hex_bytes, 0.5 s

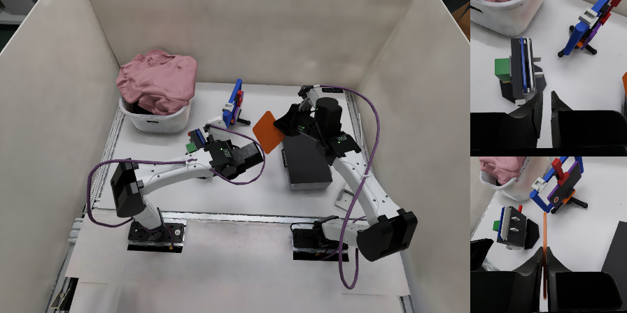R 161 690 519, -59 35 72, 79 42 44, 4. L -41 750 460, -27 40 88, 93 -12 34, 13. Camera 988, 2 87 48, 100 -2 0

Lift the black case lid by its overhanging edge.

9B48ED68944B7B6593FFF6FC9CC74852F5965FCDEB
